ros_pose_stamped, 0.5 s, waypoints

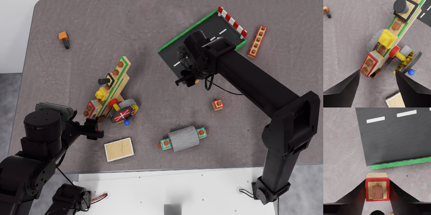R 400 -102 65, 17 8 -98, 41 -91 0, 31. L 241 246 189, 67 -16 -73, -23 -97 0, 56. Camera 76 32 765, 30 -1 -95, -5 -100 0
right_pose: {position: {x: 0.3996, y: -0.1015, z: 0.0652}, orientation: {x: -0.973, y: -0.210, z: -0.094, w: 0.021}}
right_gripper: {position: 0.0309}
left_pose: {position: {x: 0.2405, y: 0.2461, z: 0.1891}, orientation: {x: 0.923, y: -0.108, z: 0.367, w: 0.045}}
left_gripper: {position: 0.0557}

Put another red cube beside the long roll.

right_pose: {position: {x: 0.3165, y: -0.0089, z: 0.0655}, orientation: {x: -0.982, y: -0.143, z: -0.126, w: 0.015}}
right_gripper: {position: 0.0000}
left_pose: {position: {x: 0.2406, y: 0.2461, z: 0.1892}, orientation: {x: 0.923, y: -0.108, z: 0.367, w: 0.045}}
left_gripper: {position: 0.0567}
